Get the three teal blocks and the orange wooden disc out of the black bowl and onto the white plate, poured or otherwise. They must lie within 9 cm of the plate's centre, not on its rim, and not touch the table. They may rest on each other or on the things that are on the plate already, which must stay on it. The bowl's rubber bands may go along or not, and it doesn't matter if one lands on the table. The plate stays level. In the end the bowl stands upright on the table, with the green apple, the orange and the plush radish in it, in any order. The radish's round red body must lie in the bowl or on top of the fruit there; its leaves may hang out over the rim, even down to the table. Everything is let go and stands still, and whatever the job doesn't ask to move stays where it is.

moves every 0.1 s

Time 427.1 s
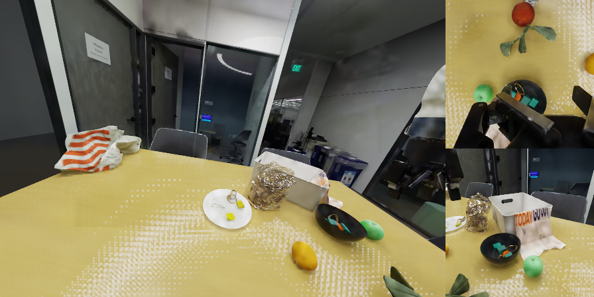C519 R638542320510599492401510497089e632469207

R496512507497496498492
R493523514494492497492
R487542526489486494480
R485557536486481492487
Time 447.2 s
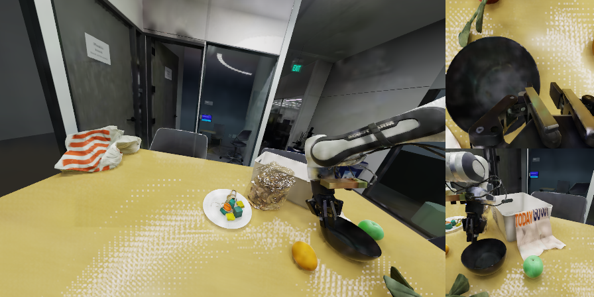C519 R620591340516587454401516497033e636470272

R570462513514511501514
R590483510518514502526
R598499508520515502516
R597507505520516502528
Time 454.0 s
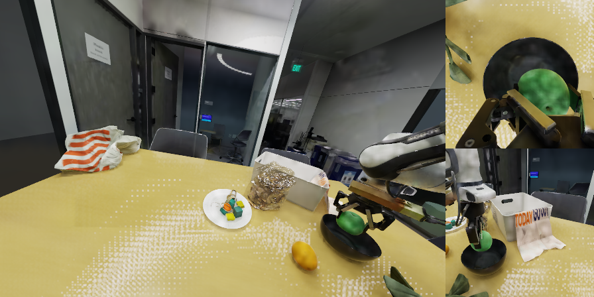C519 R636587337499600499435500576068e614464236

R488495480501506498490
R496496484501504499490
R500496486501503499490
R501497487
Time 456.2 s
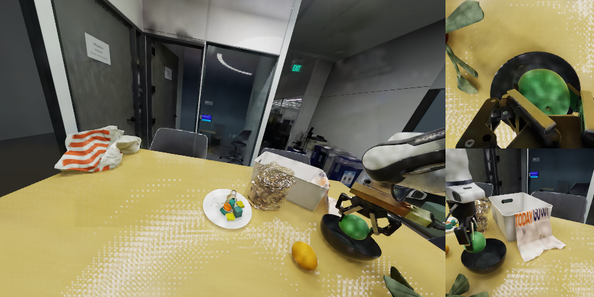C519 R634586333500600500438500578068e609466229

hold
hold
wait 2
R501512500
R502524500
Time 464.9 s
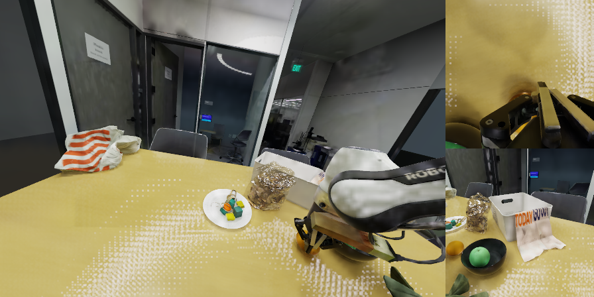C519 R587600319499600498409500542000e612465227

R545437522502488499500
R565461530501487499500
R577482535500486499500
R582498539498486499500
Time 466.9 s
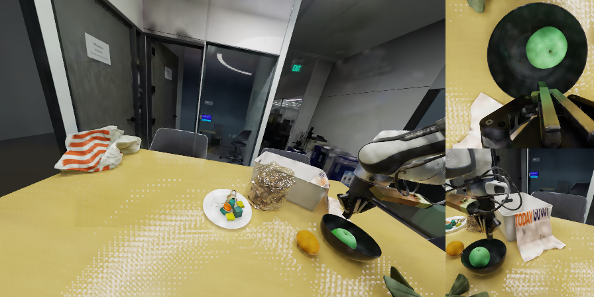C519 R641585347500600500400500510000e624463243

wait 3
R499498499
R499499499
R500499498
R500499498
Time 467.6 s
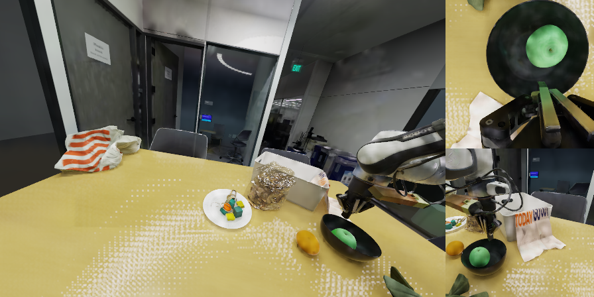C519 R641586348500600500400500509000e624463244

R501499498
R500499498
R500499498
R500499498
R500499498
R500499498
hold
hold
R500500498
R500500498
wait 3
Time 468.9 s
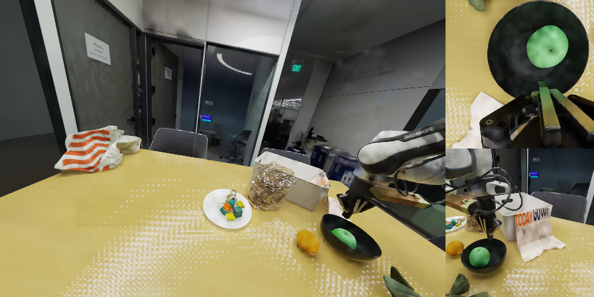C519 R641586347500600500400500509000e624463244

hold
hold
R488501495500500500514
R476502491500500500513
R457504483500500500532
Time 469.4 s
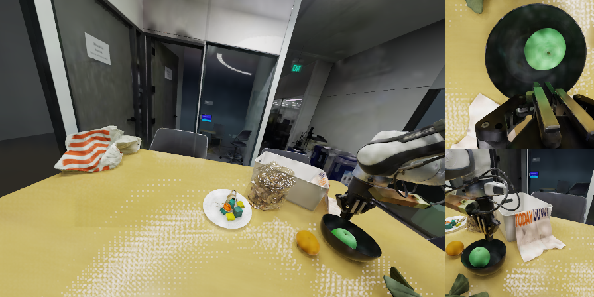C519 R640586346500600499400500509013e624463243

R442504478501501501522
R430505473501501501540
R426504471502501500537
R430504472502501500540
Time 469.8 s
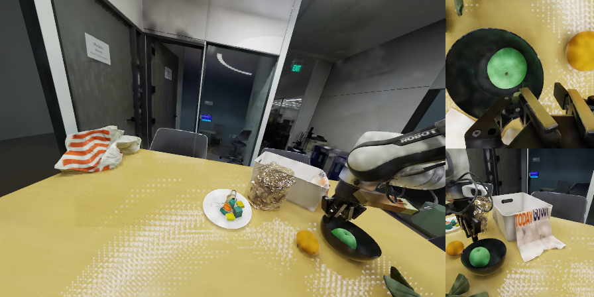C519 R619588339500600498400501509048e619463237

R435503474502501500537
R446503479502501501536
R453503483502501501526
R464502488502501502517
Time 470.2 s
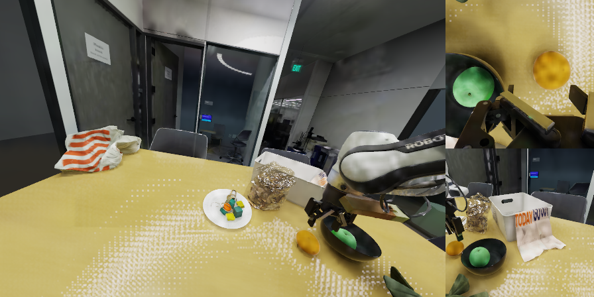C519 R604589332502600498400502509085e616464230

R471501492502501502507
R480500496
R487500500
R490500501
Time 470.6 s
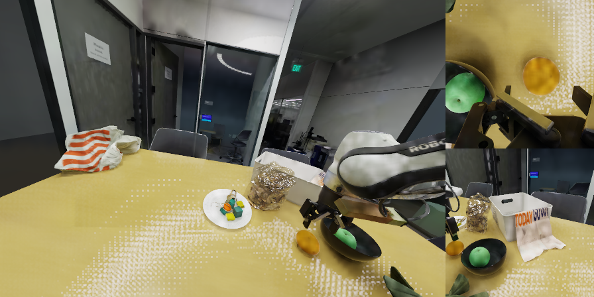C519 R600590330502600499400502510089e616464229

R492500502
R492499502
R491499502
R492499501
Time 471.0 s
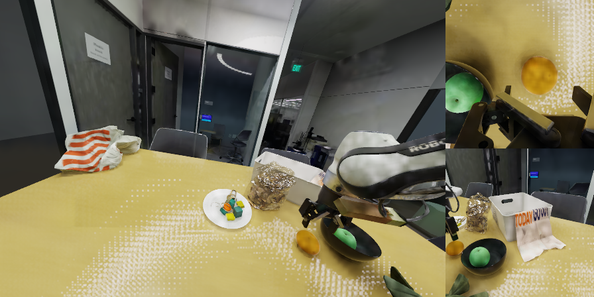C519 R598590330501600500400501510089e616464229

R495500501
R497500500
hold
hold
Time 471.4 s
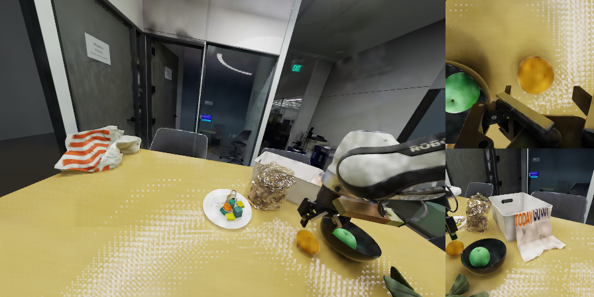C519 R597590330500600500400500510089e616464229

hold
hold
hold
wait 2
R500512500
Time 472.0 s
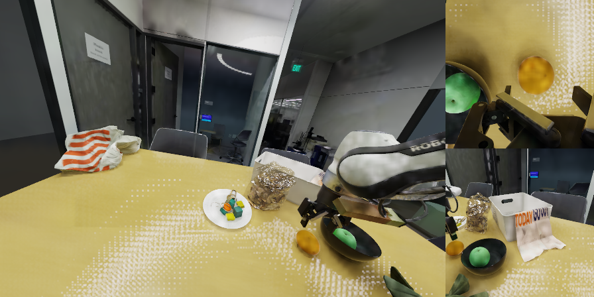C519 R597590330500600500401500510089e616464229

R500523500
R499539500
R498550500
R497551501
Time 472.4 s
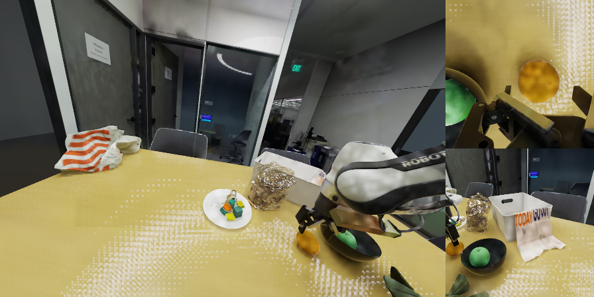C519 R597597330499600502401499510089e617463233

R498548502
R499533504
R499520505
R499509505
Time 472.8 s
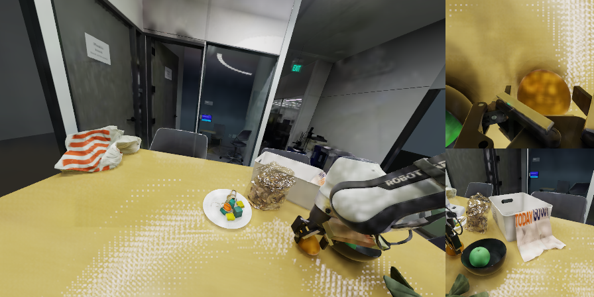C519 R597608329499600500401499511089e619463246

R499503505
R499500506500499499460
R500500506500499499460
R500500505500499499460
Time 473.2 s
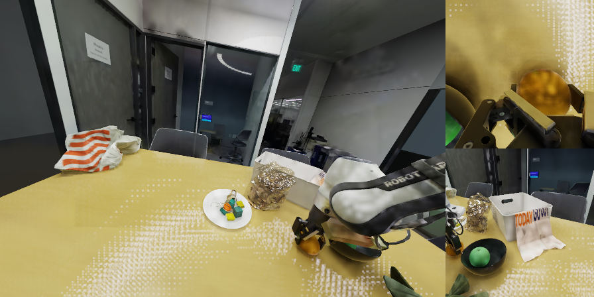C519 R597609329500600500401500510075e619463246

R500501504499499500460
R500501502499500500460
R500501500499500500460
R500501499499500500460
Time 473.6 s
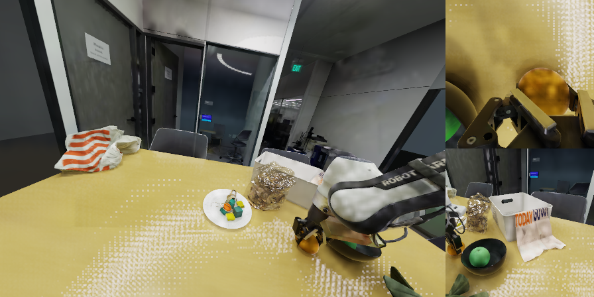C519 R597609331500600501400500510062e620463248

R499501499499500500460
R499500498
hold
R500500498
R500500498
R500486498
R500472498
R503449499
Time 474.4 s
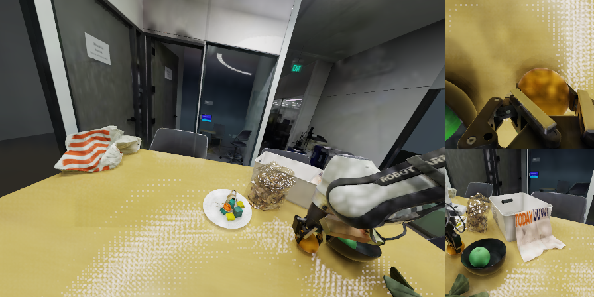C519 R597607331500600498401500511062e619463246

R508429501
R528426509503499500490
R546432514504498500490
R564455519503498501490
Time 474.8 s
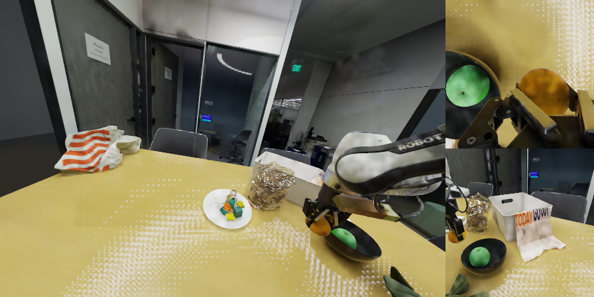C519 R605589335501600499401501511062e618463234

R575476523502498502490
R577491525
R573499525
R560502524499497501490
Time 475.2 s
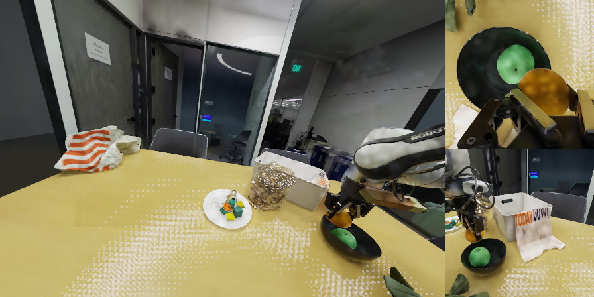C519 R629585341501600500401501512062e620463236

R549502524500497501490
R535501520500497501490
R526500517501497501490
R514499512501497501490
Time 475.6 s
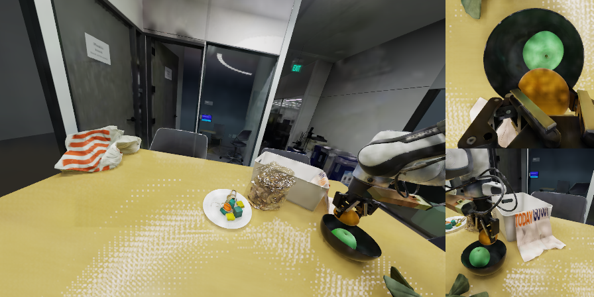C519 R640586345501600499401501512062e624462243

R507498508501497501490
R502497505502497501490
R501497504502497500490
R501497503502497500490
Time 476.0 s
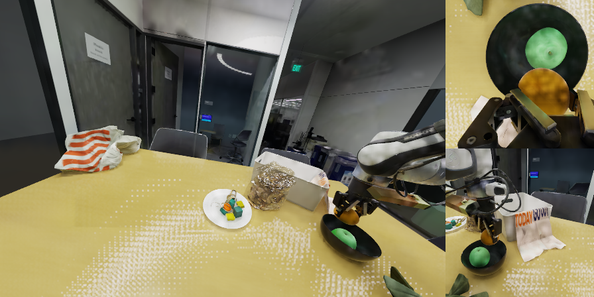C519 R641586346500600498401500512062e625463244

R501497503502497500490
R501497502
R501497502
R500498501
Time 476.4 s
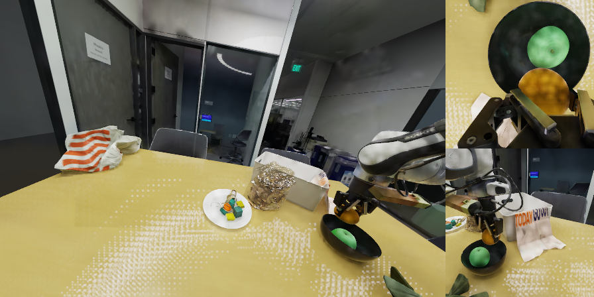C519 R642586347500600499400500510062e625463244

R498498500
R497499499
R497499499
R498499498
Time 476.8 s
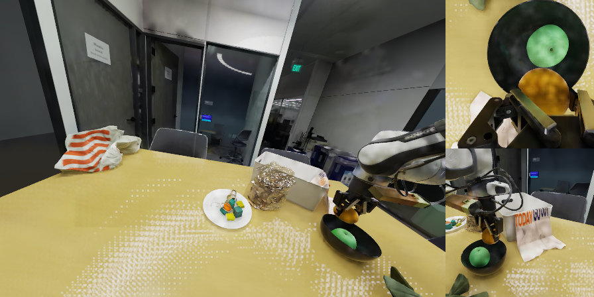C519 R641586348500600500400500509062e625462244

R500499498
R500499498
R500500498
R499501498
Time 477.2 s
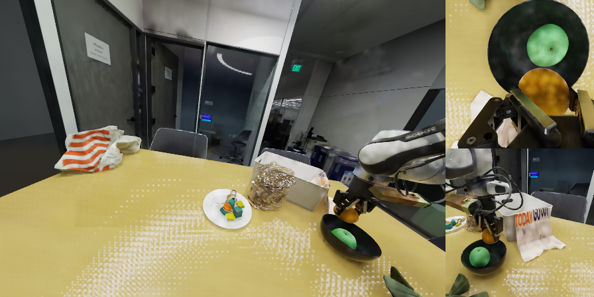C519 R641585348500600500400500509062e625462244

R499501497
R499501498
hold
hold
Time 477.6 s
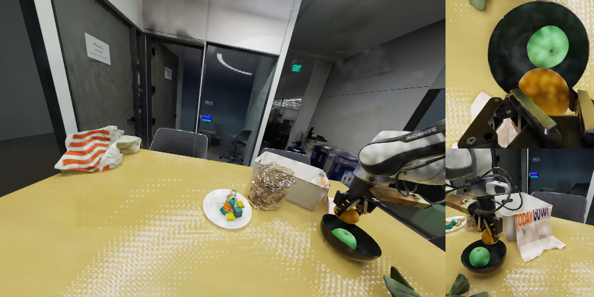C519 R641586347500600500400500509062e625462244

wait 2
R499513500
R499526500
R499542500
R499555501
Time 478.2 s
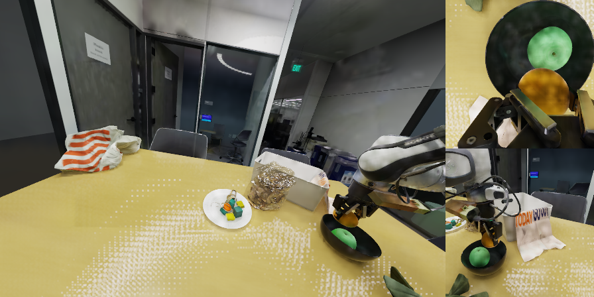C519 R641589346500600501400500510062e625463244

R499557502
R499555504
R499540504
R499526504
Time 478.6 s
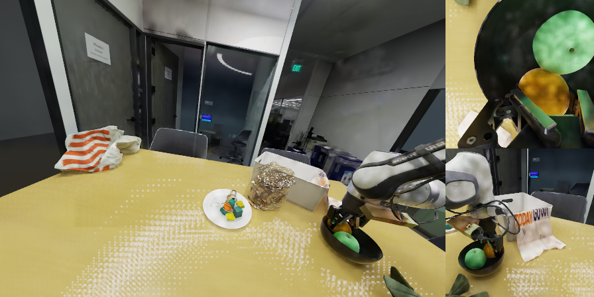C519 R641603346500600501401500510062e630464254

R500516503
R501511504
R501507504499500500514
R501505504499500500513
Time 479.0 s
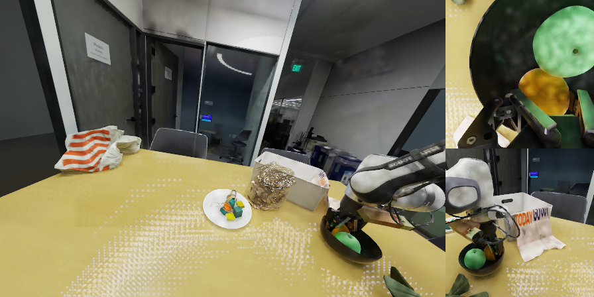C519 R641606346500600500400500510065e631464257

R501503504499500500513
R501501504500500500506
R501498503
R501496502
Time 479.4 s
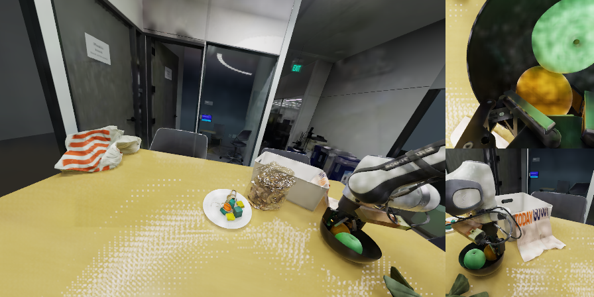C519 R641607347500600500400500510075e632465259

R501496500
R500497498
R500498497
R500498497
R501498497
R501483497
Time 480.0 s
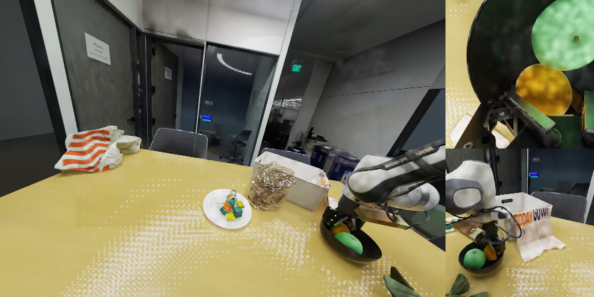C519 R641607348500600500400500510075e632465258

R501469497
R501446494498499501500
R500428491497499503500
R503435467495496506504
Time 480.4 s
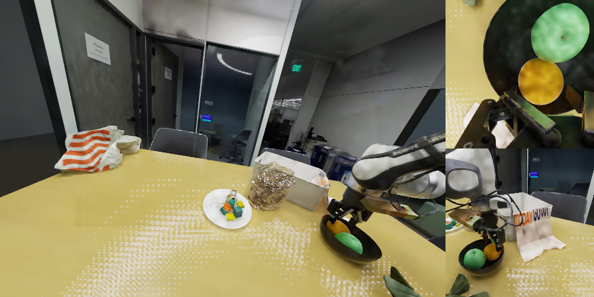C519 R642597347501600499401501510075e629463252

R507449444493494509500
R510474421491492511508
R511492409490492513500
R509503404490492514506
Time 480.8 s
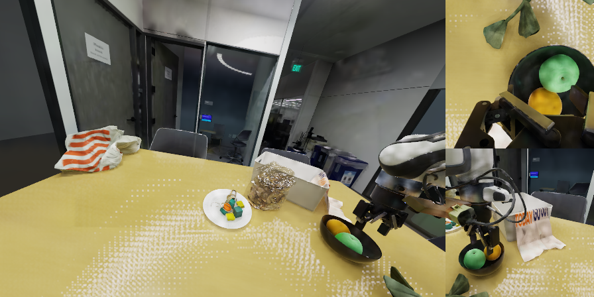C519 R647585331494599490400495506083e623462236

R508506404491492514500
R506505410492492514505
R506504415493492513500
R506502427494492510500
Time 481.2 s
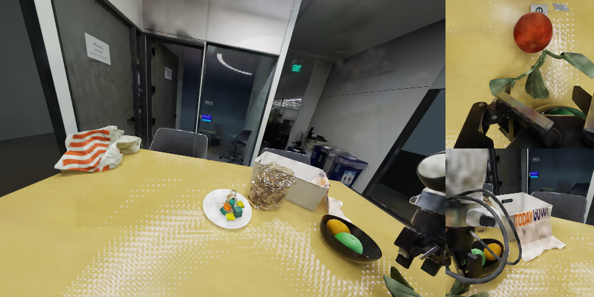C519 R652588302482596477402482501088e620464223

R506502437496493509500
R504501452497494507500
R502500463498495506500
R500499477499497505500
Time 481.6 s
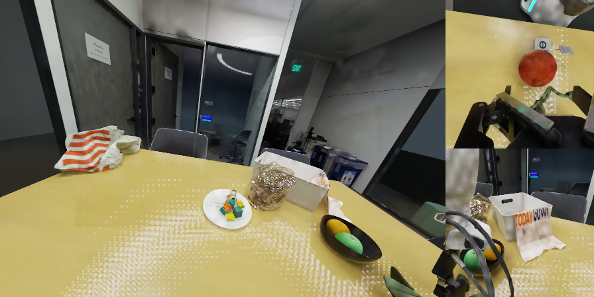C519 R654589289478593472403477498088e618466217

R498498486500497504500
R498498492501498503500
R498498494501498502500
R498498495501498502500
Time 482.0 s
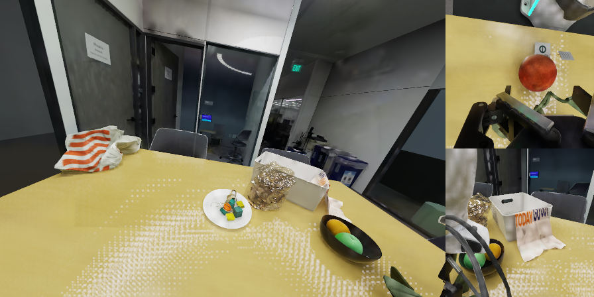C519 R654589286477593471403476498088e617467215

R498498495501498502500
R498498496
R498498497
R499499499
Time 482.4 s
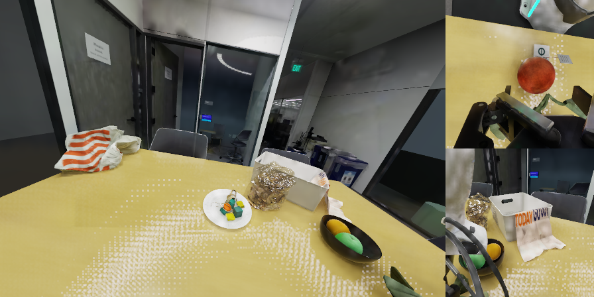C519 R653589285476593471403474496088e617467214

hold
hold
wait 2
R496511497
R493522494
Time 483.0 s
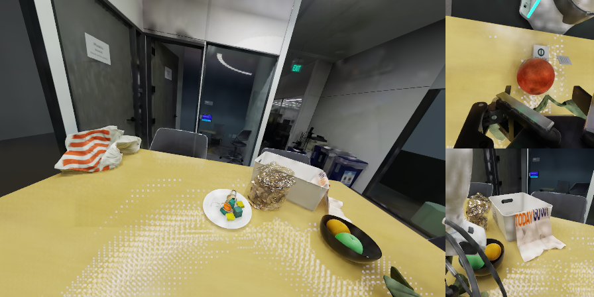C519 R653589284476593471404474496088e617467213

R490536490
R488546490
R488547491
R489545492
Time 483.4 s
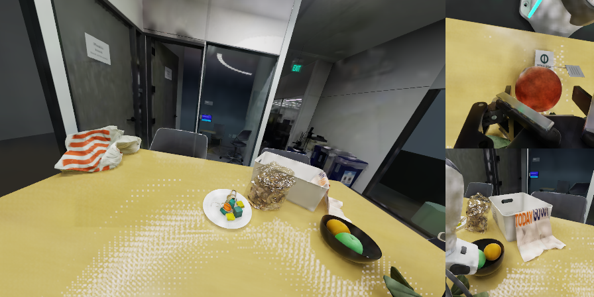C519 R650600280477593471403474495088e618467215

R492531497
R495519502
R498510506
R499506508
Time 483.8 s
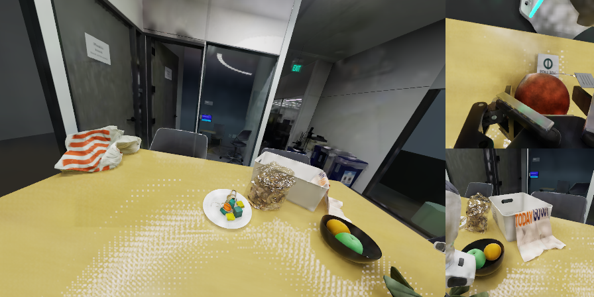C519 R649605278477593470403474495088e620465218

R499505508501501501460
R499505508501501501460
R498504506501501501460
R498503505500501501460
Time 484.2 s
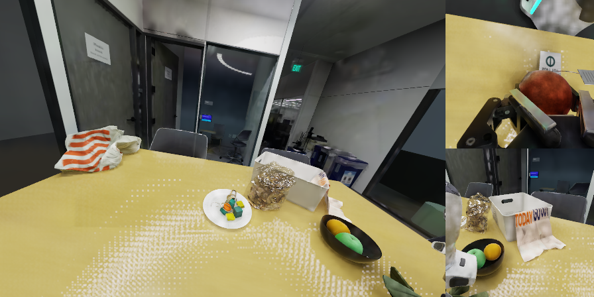C519 R648606279477593471403474495064e621465219

R499501504500501501460
R499501503500501500460
R500500502500500500460
R500500501500500500460
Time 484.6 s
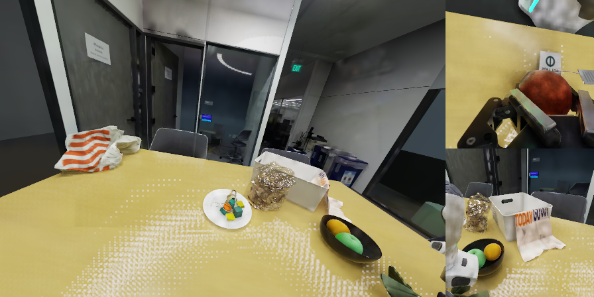C519 R648606280476593471404474496064e621465220

hold
hold
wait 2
R500487503
R501474507
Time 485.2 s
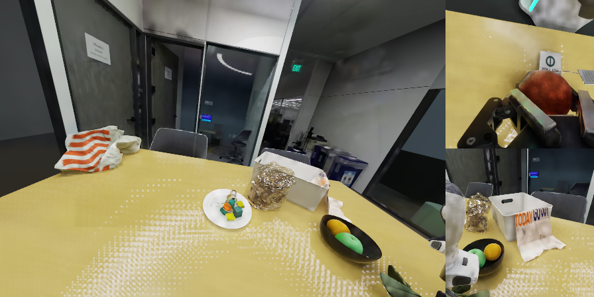C519 R648606280476593471404474496064e621465220

R500453512
R499435514
R499421517501497499490
R499414518503494498490
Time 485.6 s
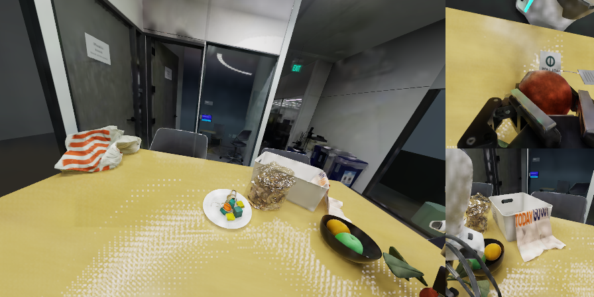C519 R649591287476593471404473493064e619467214

R499428528507484497490
R499445537511475496490
R499468546512468495490
R501484552512464495490
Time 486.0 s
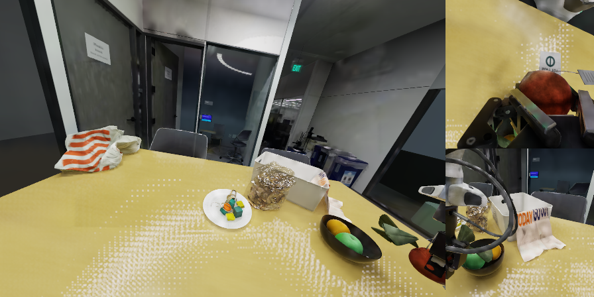C519 R648576300483597480408477468064e620468209

R505495557513462494490
R508501561512461494490
R509502559511464494490
R509502556510466494490
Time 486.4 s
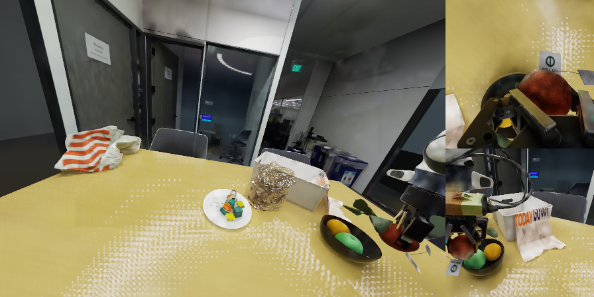C519 R648576318493599491425489435064e625466215

R509501548508471495490
R509500541507475495490
R509498531505480496490
R508497523504484497490
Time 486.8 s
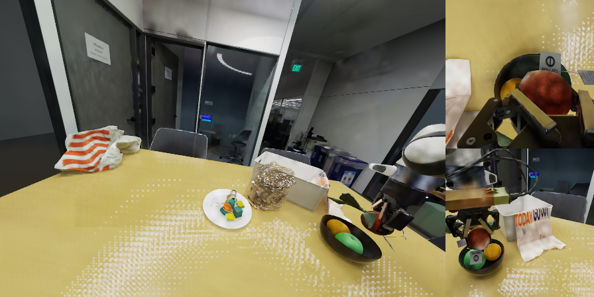C519 R648577330497600498440497420064e628464223

R507496513502490497490
R507496506501494497490
R507495502500496497490
R507495500500497498490
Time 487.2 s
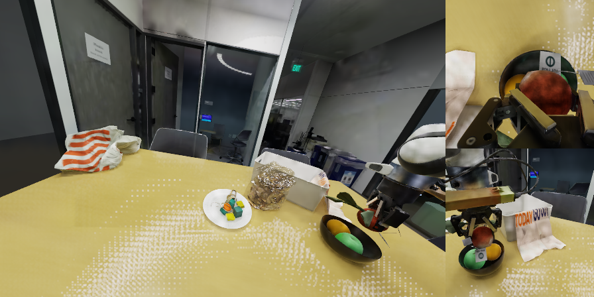C519 R649577333498600500446499416064e629463225

R507495499500498498490
R506495499
R505496499
R503497498
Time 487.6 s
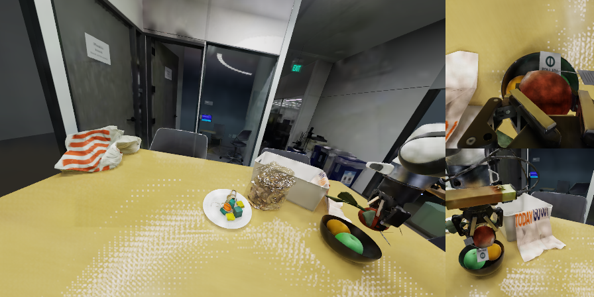C519 R650577334500600500447500415064e629463225

R501497498
R500498497
R500498497
R499498497
R499498497
